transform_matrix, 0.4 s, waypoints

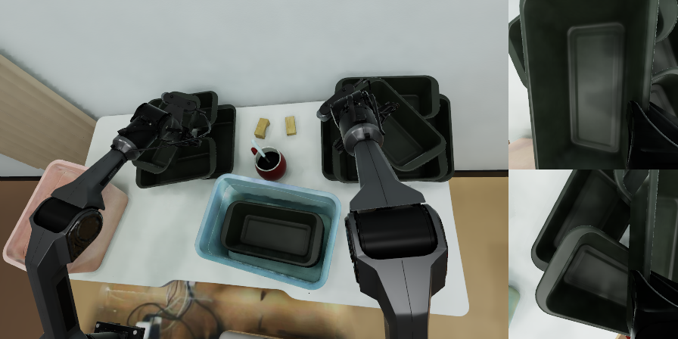R 504 -275 176, 27 -15 -95, 54 -80 27, 6. L 527 208 172, 31 19 -93, -32 -90 -29, 7. Camera 145 -218 880, 35 27 -90, 7 -96 -26
right matrix: 0.798 0.541 0.267 0.504 0.588 -0.796 -0.146 -0.275 0.134 0.274 -0.952 0.176; gripper: 0.006
left matrix: 0.895 -0.320 0.311 0.527 -0.389 -0.901 0.191 0.208 0.219 -0.292 -0.931 0.172; gripper: 0.007

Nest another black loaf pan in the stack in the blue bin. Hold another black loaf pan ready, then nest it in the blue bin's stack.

right matrix: 0.632 0.707 0.318 0.399 0.760 -0.646 -0.075 -0.200 0.152 0.288 -0.945 0.243; gripper: 0.000
left matrix: 0.833 -0.429 0.348 0.476 -0.501 -0.852 0.150 0.209 0.233 -0.299 -0.925 0.229; gripper: 0.000
